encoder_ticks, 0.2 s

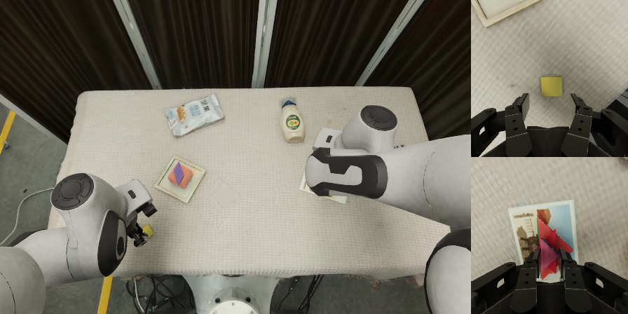R joints -14 15 9 -142 -5 156 -109, 473 -290 45, -1 1 -100, 89 -46 -1, 22. L joints 19 -11 -23 -172 -13 161 14, 311 252 69, 0 0 -100, -76 -65 1, 51. Camera 173 -24 850, 41 2 -91, 2 -100 -1
1885,2219,2149,434,1989,3826,811,22,2264,1926,1789,95,1895,3879,2208,51

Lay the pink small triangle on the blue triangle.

1885,2219,2148,433,1988,3828,810,0,2267,1943,1780,91,1901,3901,2188,51
